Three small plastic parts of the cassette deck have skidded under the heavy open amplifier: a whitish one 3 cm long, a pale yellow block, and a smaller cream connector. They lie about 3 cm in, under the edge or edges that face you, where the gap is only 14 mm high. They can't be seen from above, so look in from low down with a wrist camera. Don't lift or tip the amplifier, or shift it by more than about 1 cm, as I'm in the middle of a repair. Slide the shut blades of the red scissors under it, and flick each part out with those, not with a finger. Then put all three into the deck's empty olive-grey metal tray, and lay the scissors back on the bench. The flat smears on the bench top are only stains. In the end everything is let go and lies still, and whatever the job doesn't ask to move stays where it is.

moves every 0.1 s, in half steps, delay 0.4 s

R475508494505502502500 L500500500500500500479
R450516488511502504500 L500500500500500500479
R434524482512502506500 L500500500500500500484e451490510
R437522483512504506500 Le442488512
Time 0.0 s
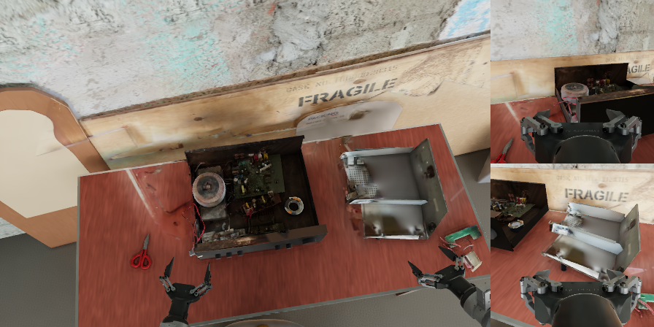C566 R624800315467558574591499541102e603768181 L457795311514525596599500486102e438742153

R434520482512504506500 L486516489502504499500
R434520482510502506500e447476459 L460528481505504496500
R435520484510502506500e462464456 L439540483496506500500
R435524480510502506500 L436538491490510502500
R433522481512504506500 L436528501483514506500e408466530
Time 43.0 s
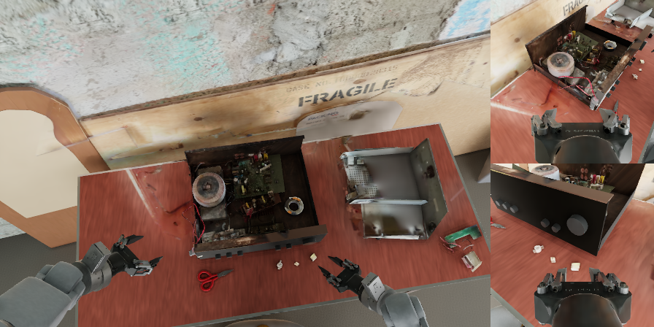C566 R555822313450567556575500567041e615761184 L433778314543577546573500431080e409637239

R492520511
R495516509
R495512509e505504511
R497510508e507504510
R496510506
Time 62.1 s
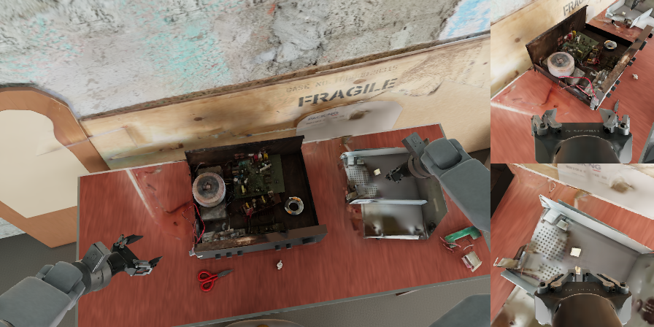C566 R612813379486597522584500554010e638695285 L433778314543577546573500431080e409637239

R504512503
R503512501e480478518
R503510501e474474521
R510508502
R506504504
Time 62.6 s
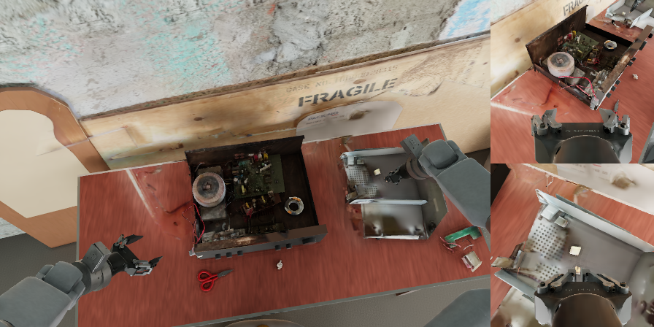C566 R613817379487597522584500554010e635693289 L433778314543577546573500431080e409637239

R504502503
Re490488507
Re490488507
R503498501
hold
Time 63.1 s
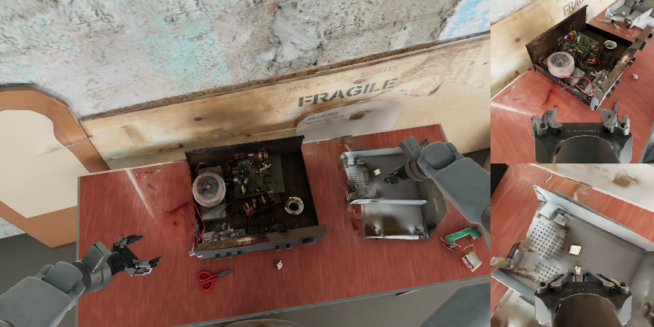C566 R613819379487597521584500554010e631691292 L433778314543577546573500431080e409637239

hold
hold
hold
hold
hold
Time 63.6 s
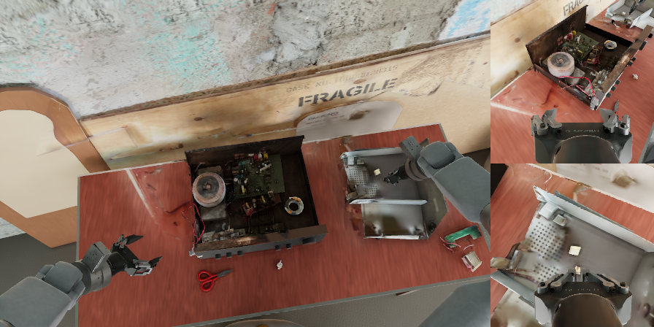C566 R613819380487597522585499553010e630690293 L433778314543577546573500431080e409637239

hold
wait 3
R500500500500500500537
R500500500500500500537
R500500500500500500530
R500500500500500500510
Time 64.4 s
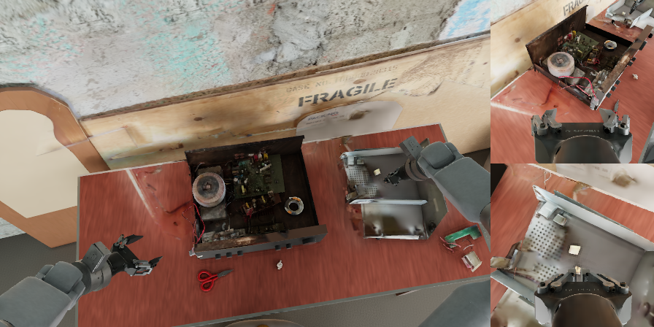C566 R613819380487597522585500553010e630689293 L433778314543577546573500431080e409637239

hold
hold
hold
hold
R497464495
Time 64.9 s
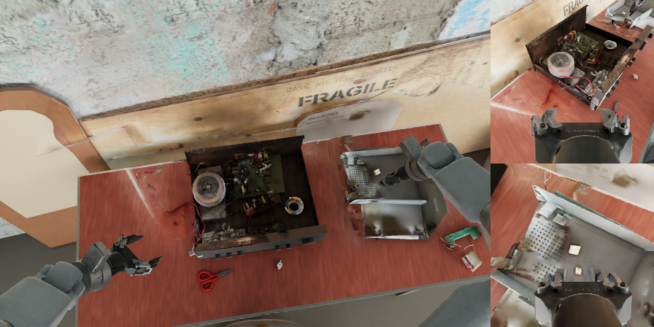C566 R613819380487597522585500553045e631689292 L433778314543577546573500431080e409637239

R494430487503500501500
R472412469506498504500
R452420445506496504500e522438434
R444440438502496504500e510442447
R451456443501496502500
R473478462
R471486458498498501500e492466484
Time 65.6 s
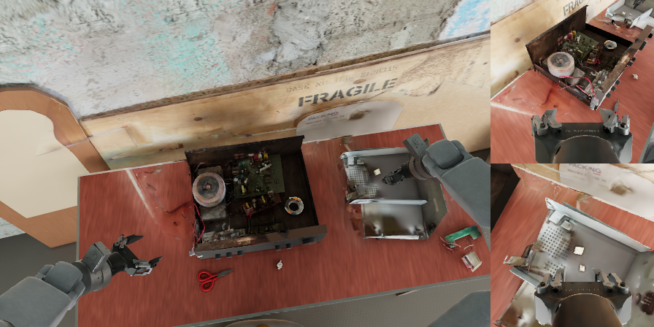C566 R610806376486596524584499554045e634682285 L433778314543577546573500431080e409637239

R469484448e485456483
R462486438496496497500
R461492437495496498500
R458500436495498498500
R459504437495500498500e476462496
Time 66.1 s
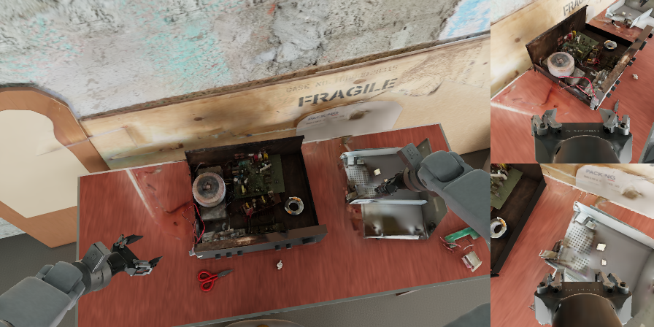C566 R600797364484596525584499555045e635672276 L433778314543577546573500431080e409637239

R458510436494500496500e464454508
R464512437495500494500
R459518437494500496500
R456522439492502497500e460468523
R454522444495502498500e446462535
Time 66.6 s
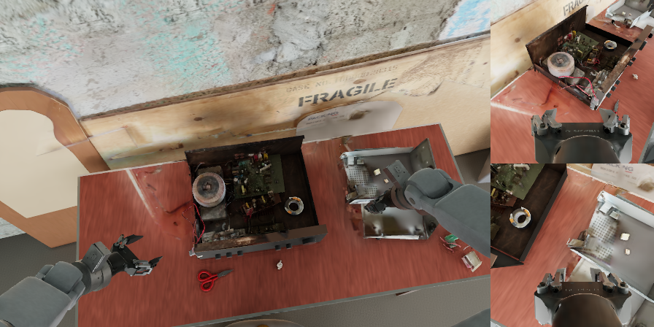C566 R590796349486597521583500556045e632664272 L433778314543577546573500431080e409637239

R459526442494502496500
R457530441492504497500
R452528445494504496500e461492539
R448528451496506497500e456494543
R448528451496506497500
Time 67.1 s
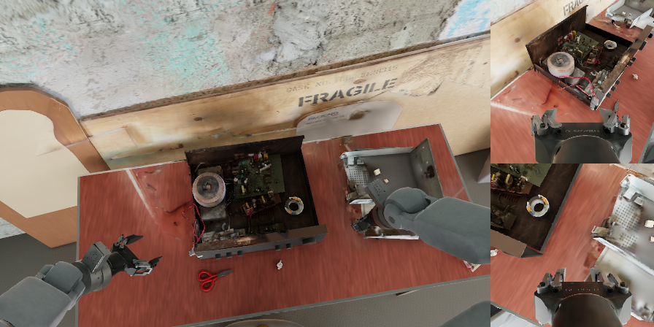C566 R580800336490598518585499553045e623657277 L433778314543577546573500431080e409637239

R446530452496506500500
R443528454496508502500
R441528459498510501500
R437528461498508501500
R436526464498510501500
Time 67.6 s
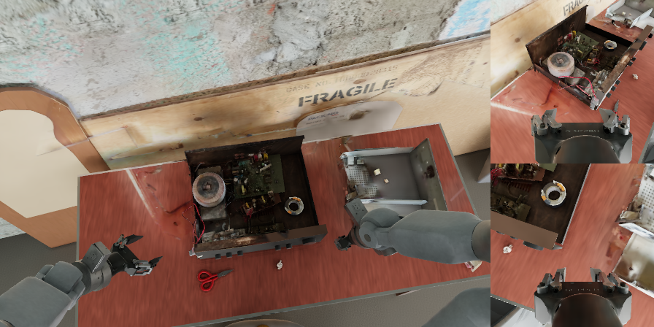C566 R569807324494599515588498547045e615656286 L433778314543577546573500431080e409637239

R435524466500512500500
R433524470501512502500e484556550
R429522472502510504500e494568547
R426520475503514505500
R427520477504514503500
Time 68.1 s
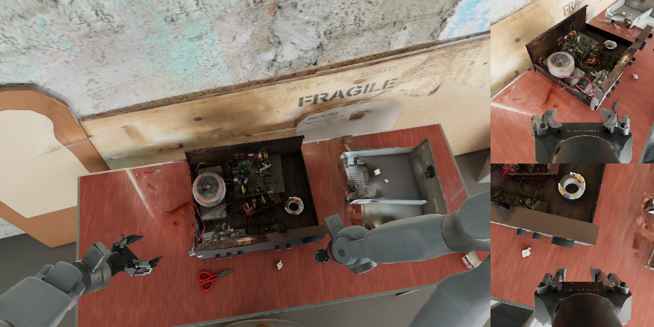C566 R554814316495599516593499536045e607663298 L433778314543577546573500431080e409637239

R432516482505512502500e483580543
R441512488504510503500e502588532
R448510489503510505500
R470506497502506504500
R476506496501504502500e511554510
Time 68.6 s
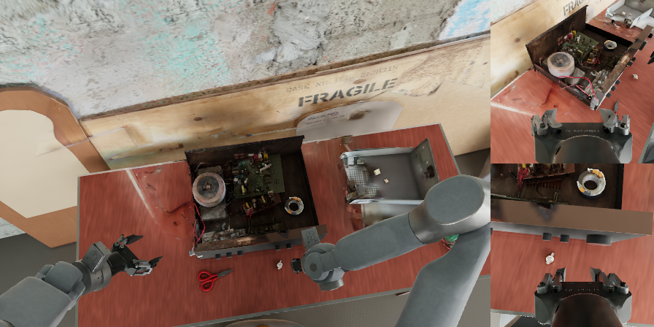C566 R539818311497598521597498524045e600676309 L433778314543577546573500431080e409637239

R477504502503506501500e519566508
R474506497502508504500
R478504500501506502500
R482502500e506544504
R485502501503502501500e515550499
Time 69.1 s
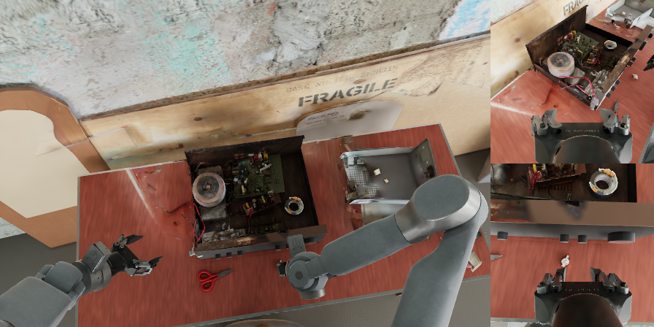C566 R530820309497597523598498518045e600691314 L433778314543577546573500431080e409637239

R486504498
R486504498501504502500
R486502502e504536500
R491502500e512538497
R496502500
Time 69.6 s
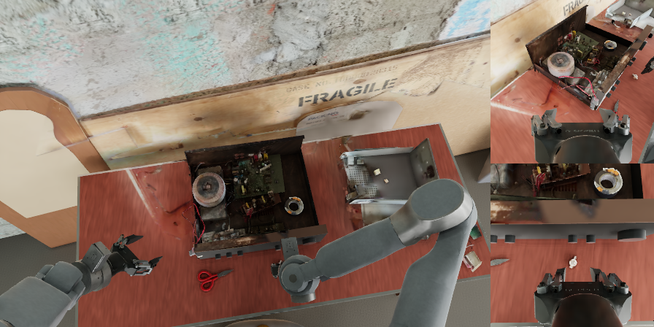C566 R526821309498597525599499514045e601701316 L433778314543577546573500431080e409637239

hold
hold
hold
hold
hold
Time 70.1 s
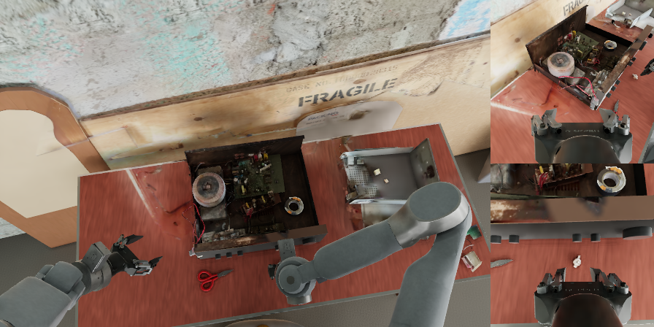C566 R524821308498597525599499513045e602707316 L433778314543577546573500431080e409637239

hold
R499520507
R497534512
R500538509
R499532507e504538498
R500526504e507538497
R501522502
R500516504
R499514503
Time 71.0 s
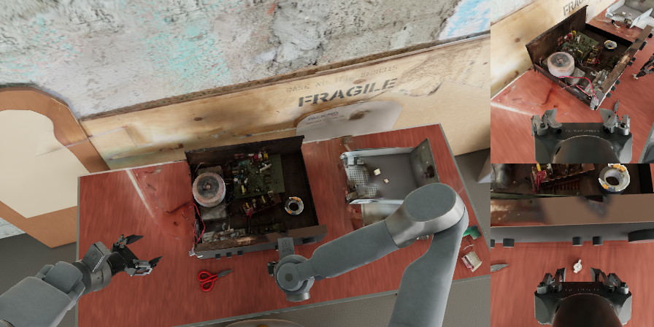C566 R523827311497597526599499513045e602710316 L433778314543577546573500431080e409637239

R498512501
R498512501
R498512501
R500512500e501518497
R499508498e503516496
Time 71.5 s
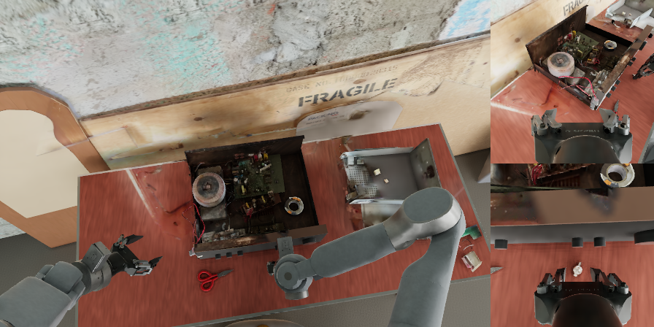C566 R524831312498597525599499512045e602715315 L433778314543577546573500431080e409637239

hold
hold
hold
hold
R500500500500502500460
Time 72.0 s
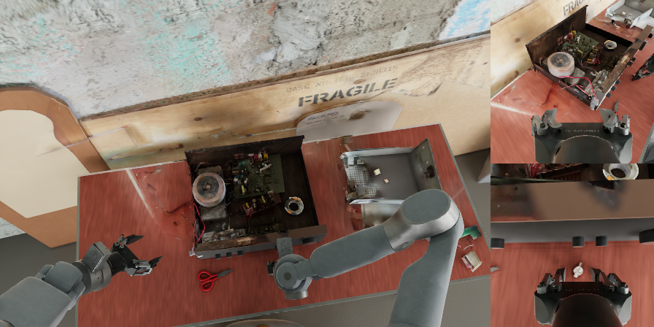C566 R523834312497597525599499513045e603718315 L433778314543577546573500431080e409637239

R500500500500502500460
R500500500500500500467
R500500500500500500486
R500500500500500500485
R500500500500500500485
hold
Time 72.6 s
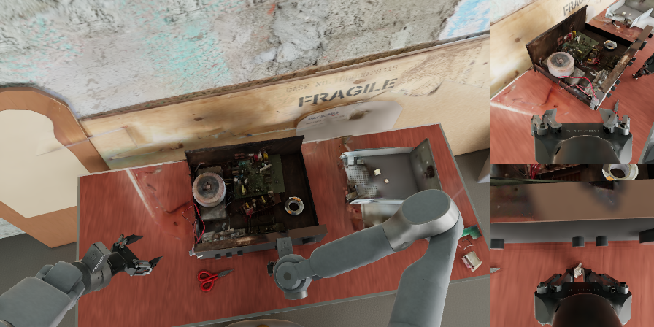C566 R523834312497597525599499512016e603717315 L433778314543577546573500431080e409637239

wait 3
R507468497500498500490
R515434490498494501490
R546422489496480500490
R574430489493470499490
R592436498495474498490e625446408
R593436505497478499490e625460390
R582440514498486501490
R575444522501492502490
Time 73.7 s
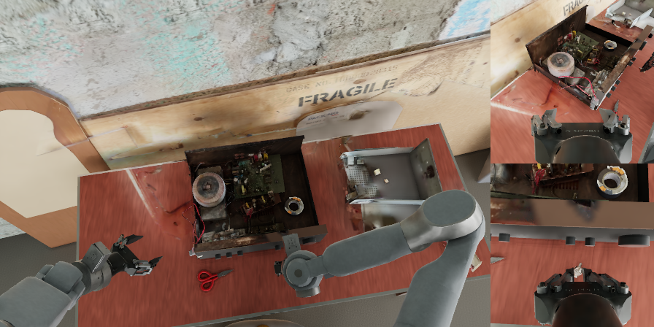C566 R530823311496597522597499522016e612709309 L433778314543577546573500431080e409637239

R565454529505496502490
R557462531
R551466533505502502490
R553468541507504501490
R552472544508506503490
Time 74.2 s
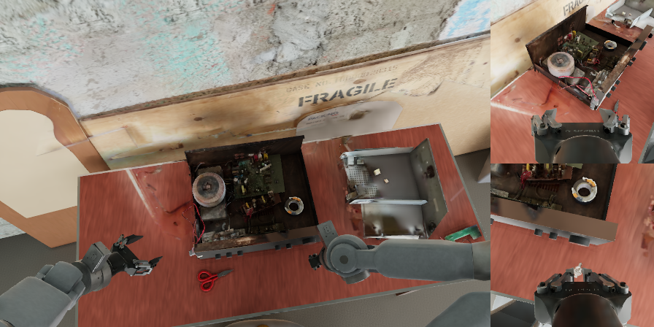C566 R551808313493598519593499538016e638698285 L433778314543577546573500431080e409637239

R550474549508508503490
R547476553508510503490e515496457
R544478556508510503490e510494469
R547482557507510501490
R545486558507510501490
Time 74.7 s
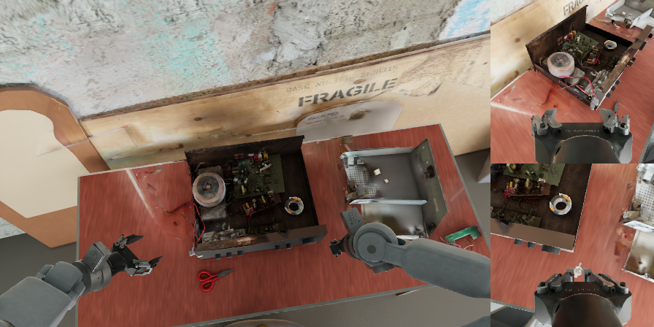C566 R564800322492597524593499536016e648698268 L433778314543577546573500431080e409637239

R542490562508510503490
R541492563508510503490
R541498563507508501490
R540502561506506499490e493482512
R540506561e490478520
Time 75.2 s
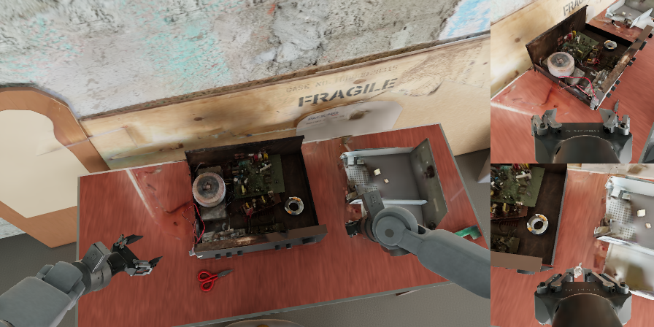C566 R574796336491595530596500528016e650698261 L433778314543577546573500431080e409637239

R541506563
R541512563502498499490
R540516561502496499490
R543522557496492497490e474458543
R543522557496488497490e467452551
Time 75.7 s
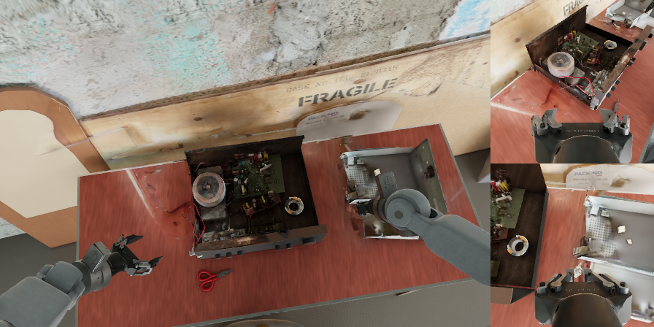C566 R583796351492593535597500523016e649695263 L433778314543577546573500431080e409637239

R548522559496484495490
R548528555493482494490
R549536552490478494490
R546538545489476492490
R535526528494484492490e452472554
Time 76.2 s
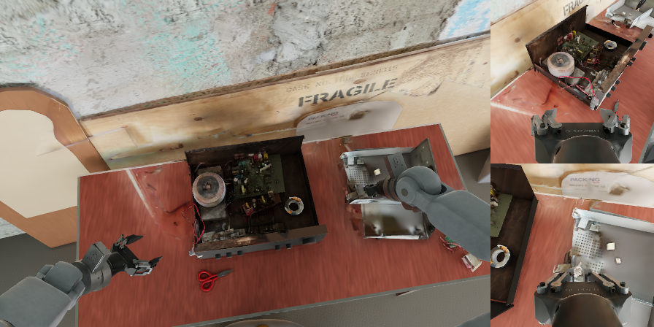C566 R591800366488593534595501532016e644689272 L433778314543577546573500431080e409637239

R523526520496490495490e454472548
R520528515496490495490
R521532517496490495490
R512520507496494497490e468488531
R506516504e468482526
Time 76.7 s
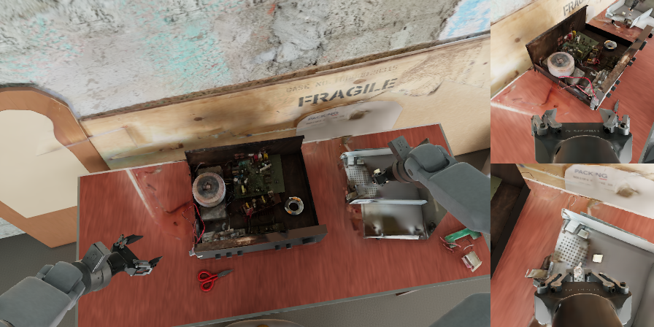C566 R599808376486596525588500548016e634684286 L433778314543577546573500431080e409637239

R504516500
R502520499
R501518497
R500514500e474486519
R498512501e468482522
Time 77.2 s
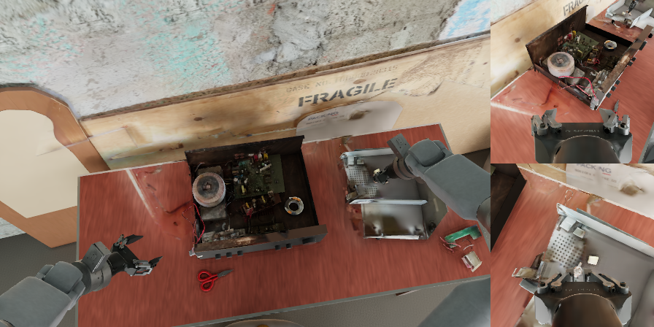C566 R602813378487597522585500553016e626682293 L433778314543577546573500431080e409637239

R504512500
R502512499
R499510498
R499506498e485492510
Re485490510
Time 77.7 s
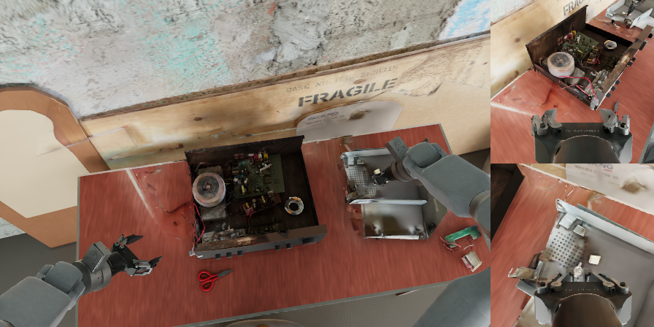C566 R602817378487597522585500553016e622681297 L433778314543577546573500431080e409637239

hold
hold
hold
hold
hold
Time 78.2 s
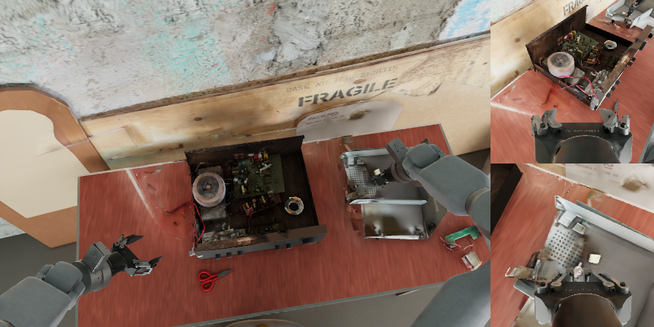C566 R602818378487597522585499553016e620680298 L433778314543577546573500431080e409637239

R498500501500500500522
R500500500500500500522
R500500500500500500519
R500500500500500500505
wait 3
R504464494
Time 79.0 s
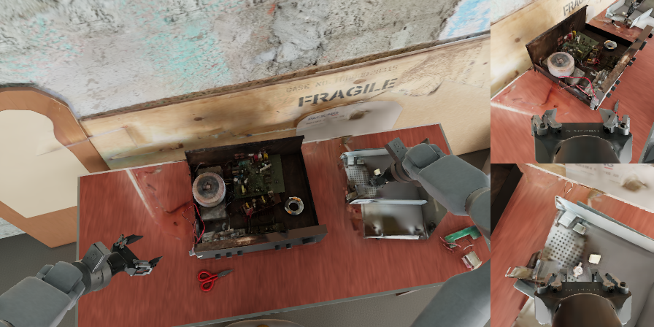C566 R602818378487597522585499553036e620679298 L433778314543577546573500431080e409637239

R507428488
R518408476
R525408459
R528410451
R526408452e501428433
R515446471e491450462
R508482489
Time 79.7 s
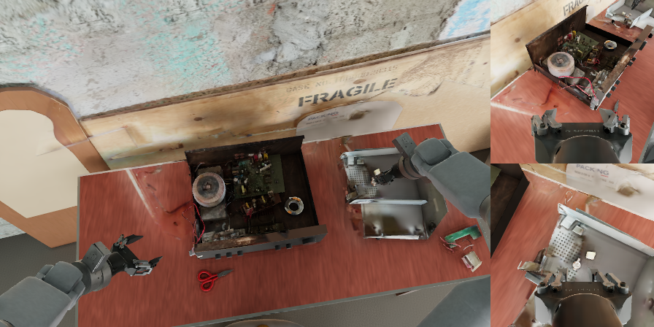C566 R605804375487597522585499553037e622671291 L433778314543577546573500431080e409637239

R499504494
hold
hold
hold
hold
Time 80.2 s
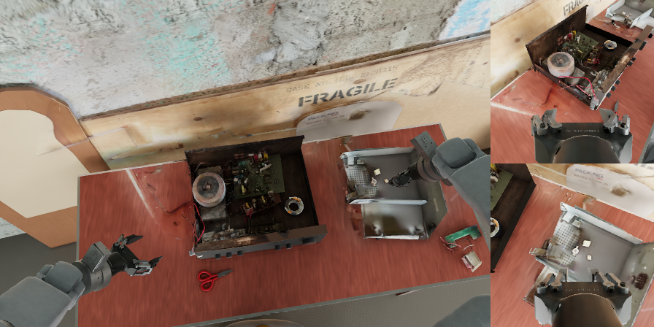C566 R609790368487597522585499553037e624661281 L433778314543577546573500431080e409637239

hold
hold
hold
hold
hold
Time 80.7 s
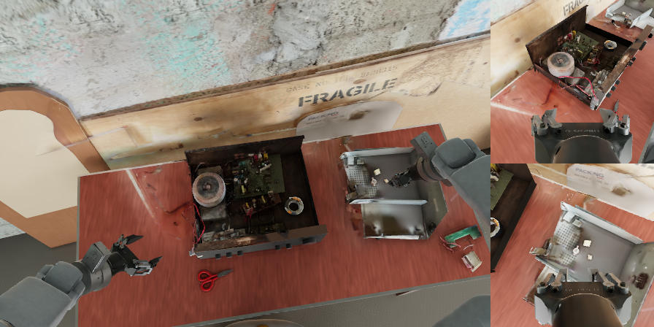C566 R609790368487597522585499553037e624661281 L433778314543577546573500431080e409637239

hold
hold
hold
hold
hold
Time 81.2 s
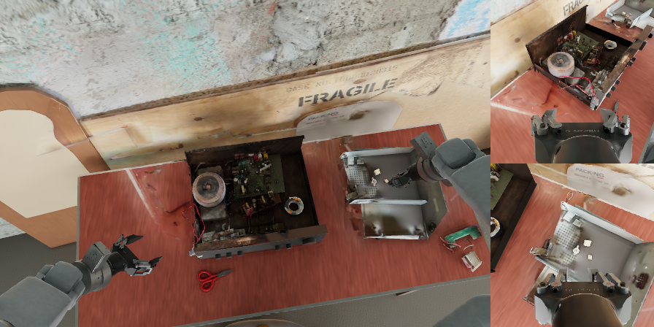C566 R609791367487597522585499553037e624661281 L433778314543577546573500431080e409637239

hold
hold
hold
hold
hold
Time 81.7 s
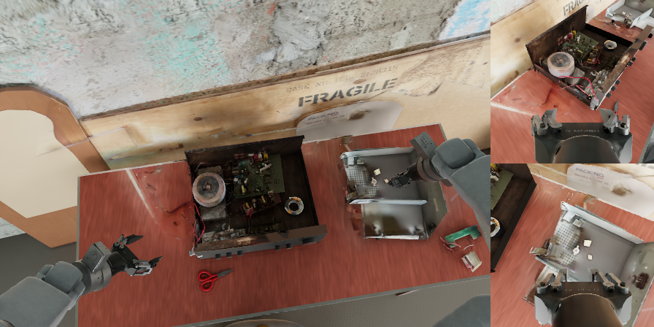C566 R609791367487597522585499553037e624661281 L433778314543577546573500431080e409637239

done
